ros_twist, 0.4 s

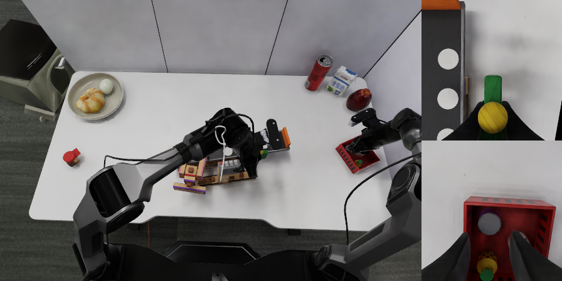R 363 -455 71, 15 9 -98, 52 -86 0, 31. L 266 -102 182, 7 -35 -93, -98 -19 -1, 10. Camera 2 0 859, 42 3 -91, 4 -100 -1

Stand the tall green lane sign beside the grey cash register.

right_twist: {linear: {x: 0.000, y: 0.000, z: 0.000}, angular: {x: 0.00, y: 0.00, z: 0.00}}
right_gripper: {position: 0.030}
left_twist: {linear: {x: 0.002, y: 0.006, z: -0.011}, angular: {x: 0.00, y: 0.00, z: 0.00}}
left_gripper: {position: 0.000}
